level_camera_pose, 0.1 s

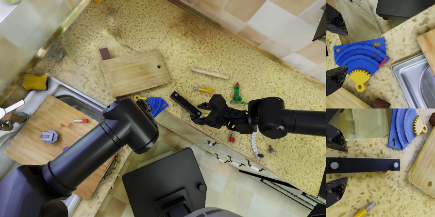R 268 767 142, -40 86 31, 62 0 79, 54. L 35 717 119, 22 96 16, -59 0 81, 62. Camera 799, 14 97 19, 99 -14 0
R567692286460586531562500579054 L509679280522596516441500581062

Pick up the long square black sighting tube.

R567693286460586531562500579054 L509679280522596516441500581063
